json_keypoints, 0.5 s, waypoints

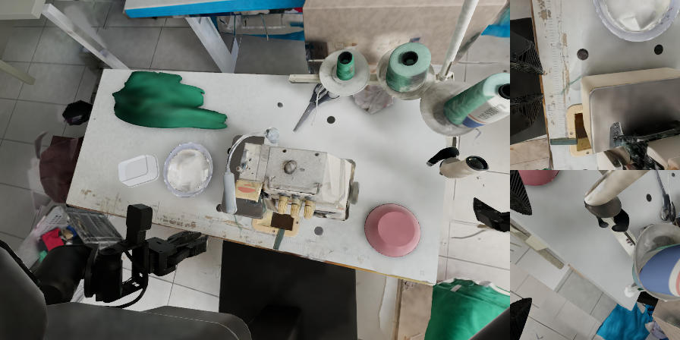R 269 -535 115, 49 30 -81, 50 -87 -2, 95. L 126 128 132, 29 -32 -90, -24 -94 26, 24. Camera 154 -211 858, 20 26 -94, 5 -96 -26
{"right": {"points": [209.6, -571.0, 213.1, 240.6, -484.9, 116.6, 297.3, -584.4, 114.0]}, "left": {"points": [91.6, 166.5, 240.1, 121.1, 107.6, 137.4, 131.5, 148.9, 126.1]}}

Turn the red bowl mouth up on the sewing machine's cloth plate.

{"left": {"points": [59.0, 160.7, 245.1, 91.0, 93.5, 147.4, 100.7, 142.2, 131.1]}}
